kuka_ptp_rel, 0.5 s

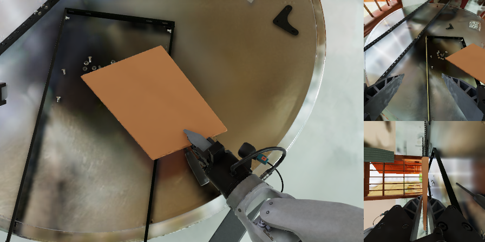R joints -77 -34 12 -107 138 -28 29, 354 -64 120, 83 53 -18, -14 -10 -98, 6. L joints 69 -16 -60 -110 -91 52 20, 460 297 217, 54 -16 -82, -26 -97 1, 83. Camera 91 -14 874, 36 -5 -93, -14 -99 0

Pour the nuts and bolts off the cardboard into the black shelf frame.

R: PTP_REL {A1 -13.86, A2 -7.63, A3 5.63, A4 4.55, A5 7.03, A6 -16.25, A7 18.31}
R: GRIP(0.0)
